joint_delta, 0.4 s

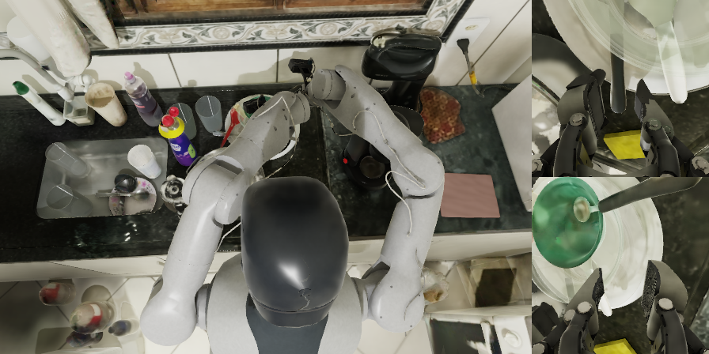R joints 31 -71 -30 -59 52 21 54, 607 -80 141, 32 36 -88, 15 -93 -33, 38. L joints 131 112 -115 -59 -101 55 -51, 490 21 110, 12 25 -96, 38 -90 -19, 26. Camera 1 28 1105, 35 -1 -94, -4 -100 -1

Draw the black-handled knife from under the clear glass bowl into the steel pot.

R497497500501500500498499 L503499501497497499512499
